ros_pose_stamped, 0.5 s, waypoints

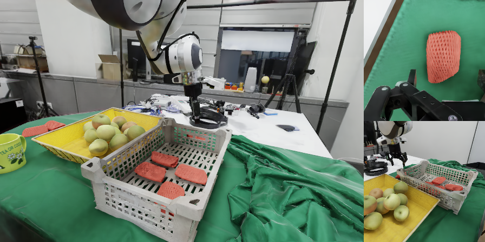R 804 -56 96, 9 -16 -98, -88 -48 0, 84. Camera 93 -297 357, 86 38 -34, 42 -91 5
pose: {position: {x: 0.8041, y: -0.0564, z: 0.0962}, orientation: {x: 0.858, y: -0.506, z: 0.080, w: 0.045}}
gripper: {position: 0.0836}

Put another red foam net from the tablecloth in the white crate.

pose: {position: {x: 0.8025, y: -0.0611, z: 0.0932}, orientation: {x: 0.859, y: -0.504, z: 0.073, w: 0.047}}
gripper: {position: 0.0839}
